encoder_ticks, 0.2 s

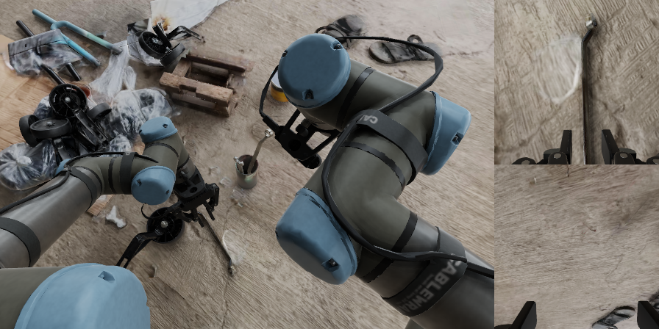R joints -40 -78 -99 -100 61 -77, 442 -183 370, 30 -36 -88, 77 64 0, 88. L joints -89 -103 -121 -68 76 151, 370 115 42, -40 -25 -88, -54 84 0, 30. Camera 108 7 895, 45 -1 -89, -2 -100 0
1598,1158,924,913,2744,1166,88,1033,874,669,1272,2909,3765,30

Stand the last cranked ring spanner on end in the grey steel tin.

1598,1158,924,913,2744,1166,88,1035,868,661,1287,2907,3760,30
